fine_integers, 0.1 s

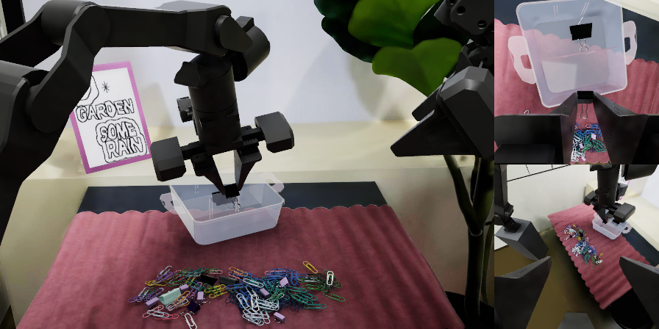R 136 -138 272, 42 61 -67, 82 -57 0, 86. L 376 9 90, 20 -14 -97, 10 -98 16, 16. Camera -287 76 462, 88 -12 -45, -14 -99 0
13606,-13846,27163,-22736,-11901,-10136,8572,37553,882,9033,29716,1682,2946,1553

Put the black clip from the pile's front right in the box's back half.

13601,-13842,27161,-22737,-11902,-10133,8600,43229,3311,8848,29023,4004,3584,0
